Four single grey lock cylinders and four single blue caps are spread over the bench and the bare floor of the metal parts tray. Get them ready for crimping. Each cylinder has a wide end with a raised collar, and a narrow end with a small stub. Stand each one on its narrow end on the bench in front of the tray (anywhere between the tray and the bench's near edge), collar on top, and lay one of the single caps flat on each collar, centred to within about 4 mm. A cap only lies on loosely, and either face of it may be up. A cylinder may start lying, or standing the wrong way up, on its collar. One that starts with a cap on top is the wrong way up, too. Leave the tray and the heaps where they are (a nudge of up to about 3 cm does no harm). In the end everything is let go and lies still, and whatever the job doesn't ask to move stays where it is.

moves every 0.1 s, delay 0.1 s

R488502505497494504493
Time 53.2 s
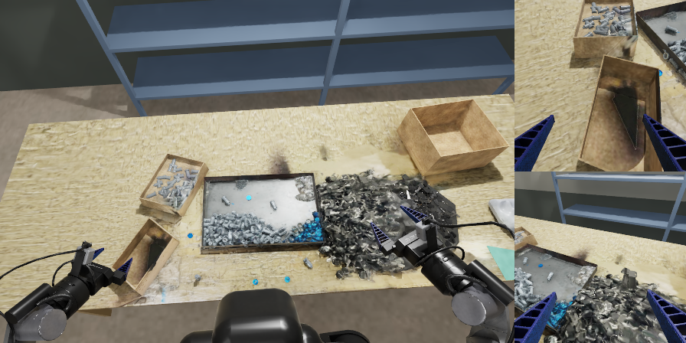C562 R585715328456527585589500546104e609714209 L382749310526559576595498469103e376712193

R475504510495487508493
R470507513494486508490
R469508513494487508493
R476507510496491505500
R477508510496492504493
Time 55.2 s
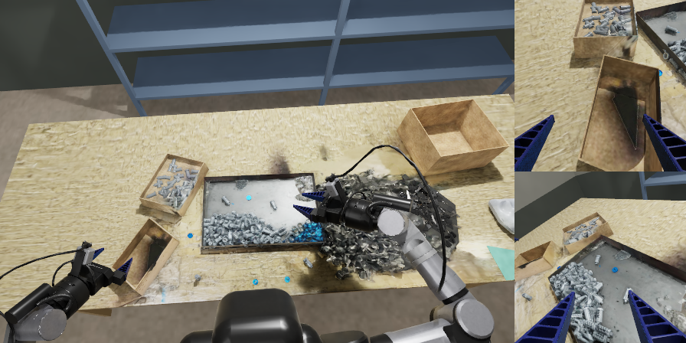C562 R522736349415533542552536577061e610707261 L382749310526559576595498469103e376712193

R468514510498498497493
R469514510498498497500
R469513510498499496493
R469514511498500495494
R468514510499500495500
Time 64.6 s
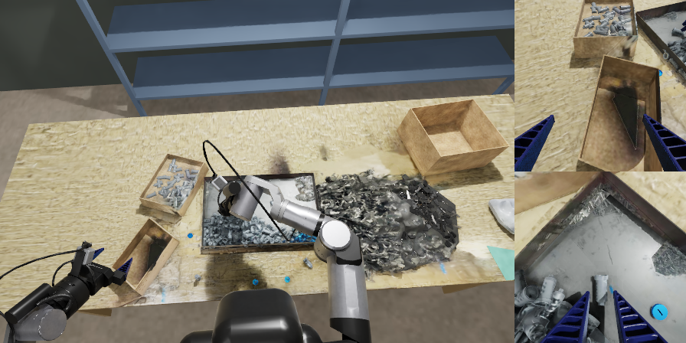C562 R466776362465587535570500571029e543707305 L382749310526559576595498469103e376712193

R500507501
R500506500
R500506500
R500506501
R499507501
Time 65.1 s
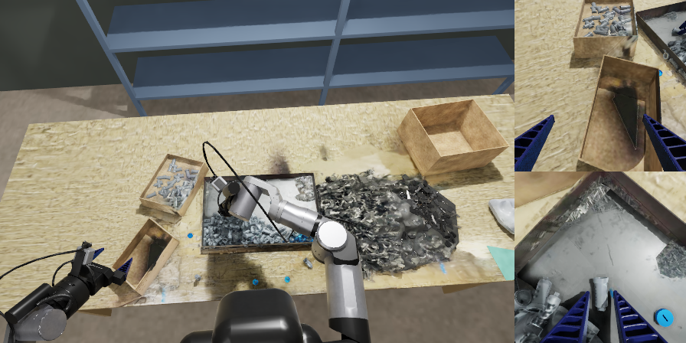C562 R465779362465587534570500571029e541709305 L382749310526559576595498469103e376712193

R500505501
R500502500500499500480
R500500500500499500480
R500500500499500500488
hold
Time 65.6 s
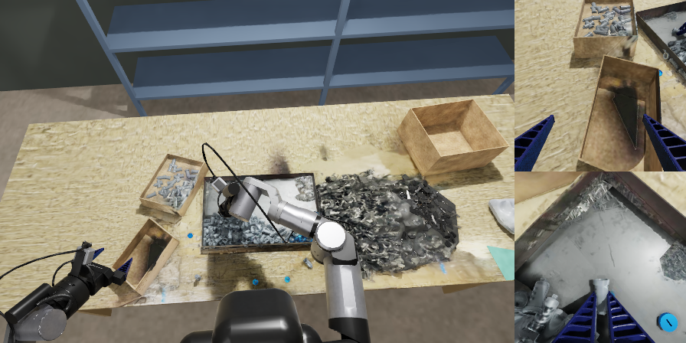C562 R465780363465588534569500572013e541710305 L382749310526559576595498469103e376712193

hold
hold
R501500500500500500506
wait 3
R500494500
R500489500
R499482501
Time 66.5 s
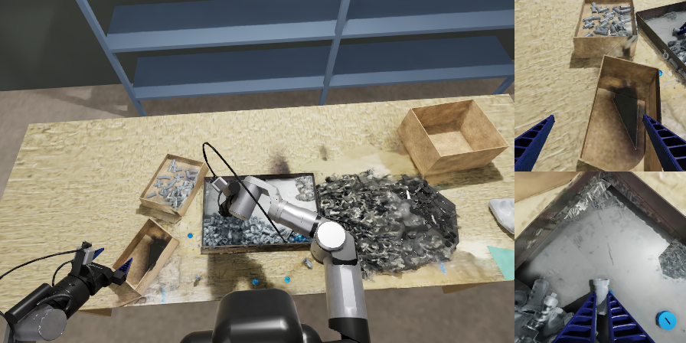C562 R466778362466588533570500572013e542708305 L382749310526559576595498469103e376712193

R499479501
R504473491500494500500
R509469480500489499500
R516468470500486499500
R518470462499484499500
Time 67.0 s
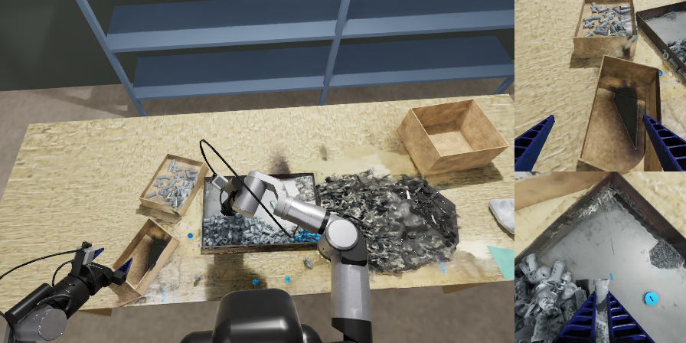C562 R470765355463589528560500580013e549703305 L382749310526559576595498469103e376712193

R518479464499486500500
R516487468500489500500e529501495
R517491470500490499500e526503494
R515494469500489500500
R516498468500489501500
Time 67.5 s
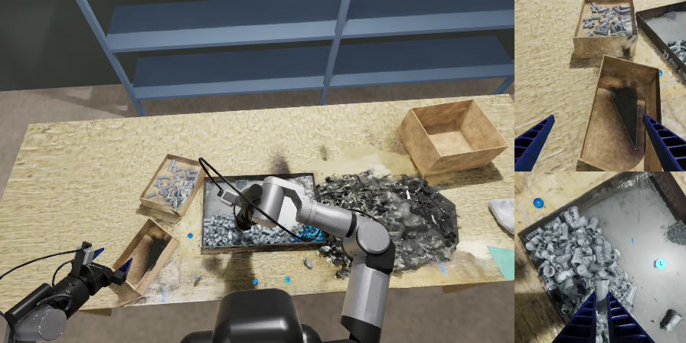C562 R480758339459589519542500591013e565700302 L382749310526559576595498469103e376712193

R517500468500490501500
R516504469500490501500
R516508469500490500500
R516510469500490500500
R515513470500490501500
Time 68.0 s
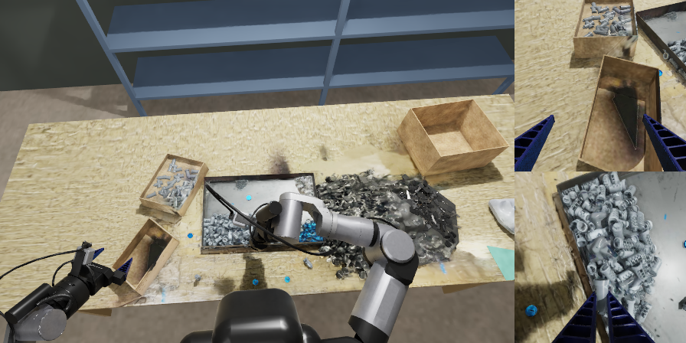C562 R489761323457589511525500597013e578702297 L382749310526559576595498469103e376712193

R515517471500490502500e523515486
R514518473500490501500e521515486
R508510484500494501500
R505510489500495501500
R505513489500494502500
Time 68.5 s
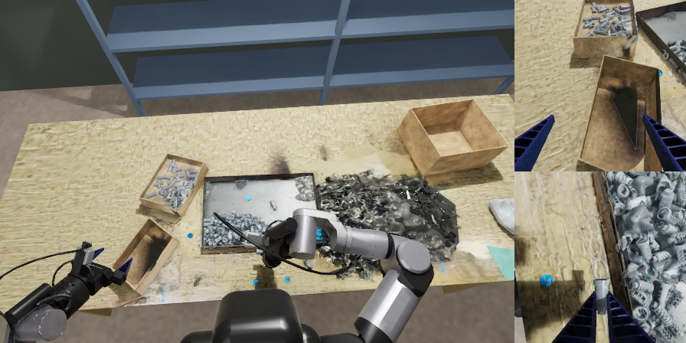C562 R495768313454589505510500599013e587706291 L382749310526559576595498469103e376712193

R506515488500494501500
R505512490500495501500
R504509491500496501500
R503508493500497500500
R502505496
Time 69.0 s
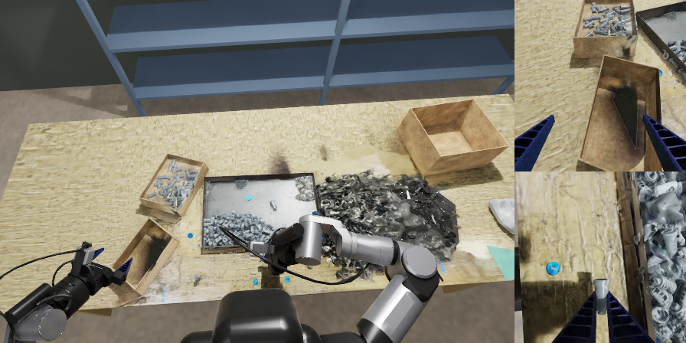C562 R498774308453588501502500600013e590709289 L382749310526559576595498469103e376712193

R500505498
R499506499
R499506499
R499505499
R499506500
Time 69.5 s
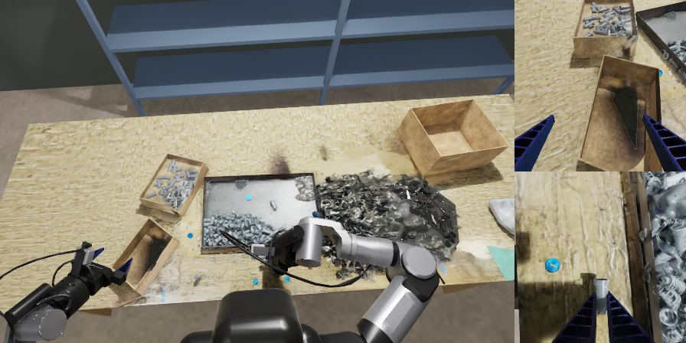C562 R499776308453588501501500600013e591710288 L382749310526559576595498469103e376712193

R498505500
R499502500
hold
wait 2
R498503500
R498505500
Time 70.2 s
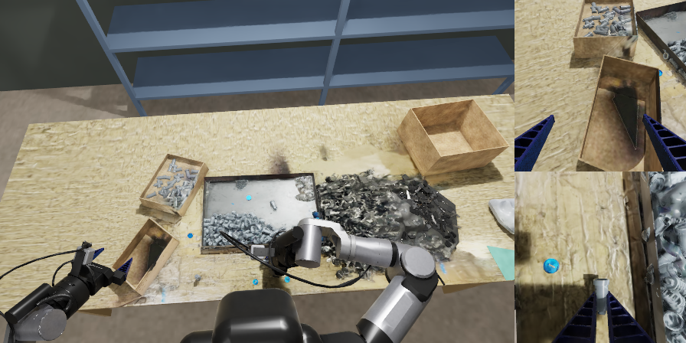C562 R498777308453588501501500600013e591711288 L382749310526559576595498469103e376712193

R499506499500499501500
R499506500
R500505500
R500504500
R499504500
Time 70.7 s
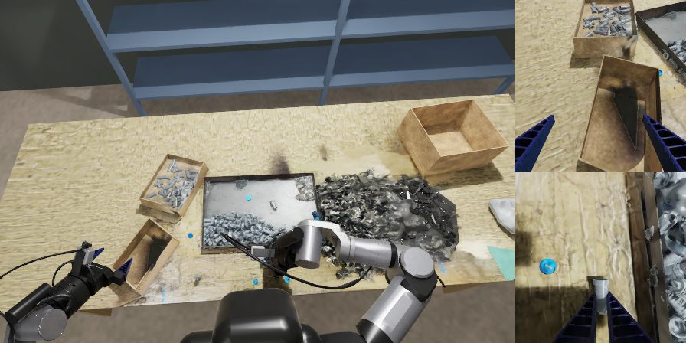C562 R498780308452588500500500600013e591712288 L382749310526559576595498469103e376712193

R499502500500500500517
R499501500500500500517
R499500500500500500511
hold
hold
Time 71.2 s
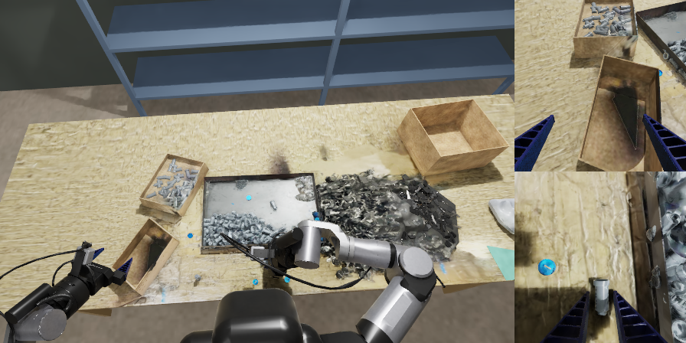C562 R498781308452588500500500600029e591712288 L382749310526559576595498469103e376712193

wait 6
R502492500
R504485500
R507477501
R507472500
R503478501501500492500
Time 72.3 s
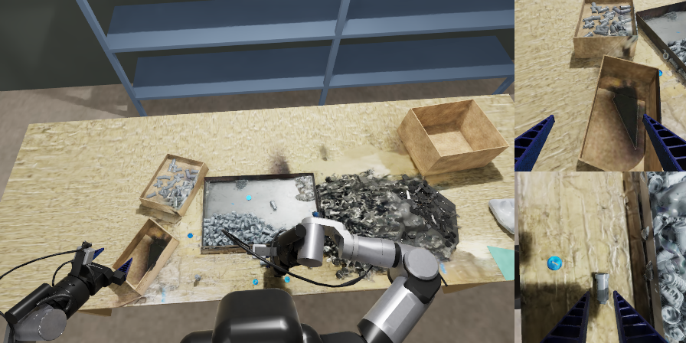C562 R500773308452588500501501600029e589708290 L382749310526559576595498469103e376712193

R499485501500500484500
R495489501500498481500
R496491502500499481500
R496495501500499481500e450490524
R495497501500499481500e448488520
